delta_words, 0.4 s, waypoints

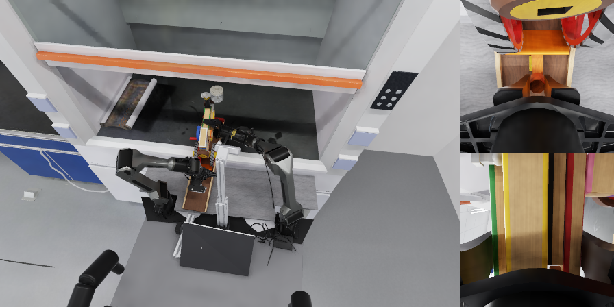R -109 945 839, -94 -5 35, 4 97 23, 79. L -135 1076 632, 5 93 36, 99 0 -14, 19. Camera 1108, 1 82 58, 100 -1 0

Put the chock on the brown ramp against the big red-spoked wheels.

R right 11 down 3 near 2 cw 4 tipleft 1 close 15 L left 1 down 2 near 2 tipnear 1 ccw 1 close 15
